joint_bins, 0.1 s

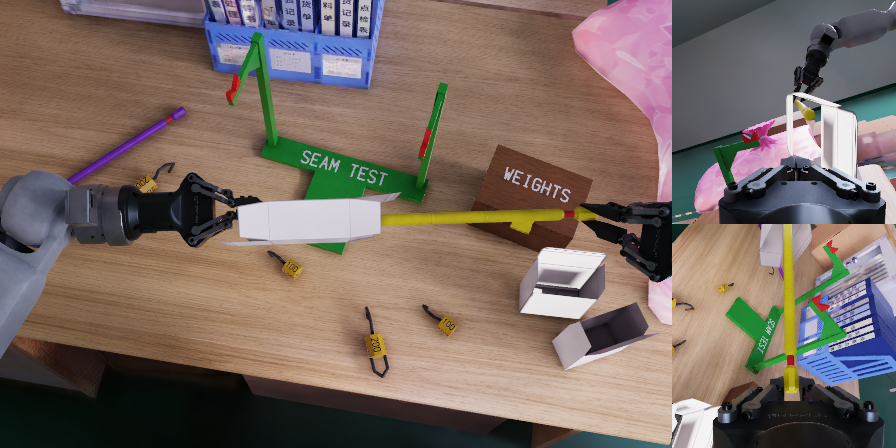R joints 58 13 -90 103 32 16 -49, 507 -223 336, 42 70 -58, 68 18 71, 15. L joints 63 -29 -23 -99 -52 -13 61, 450 148 301, 25 -97 1, -92 -24 -32, 2. Camera 92 -6 1163, 38 8 -92, 21 -98 0

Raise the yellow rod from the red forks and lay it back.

128 128 128 128 128 128 128 0 125 126 131 127 130 130 126 0
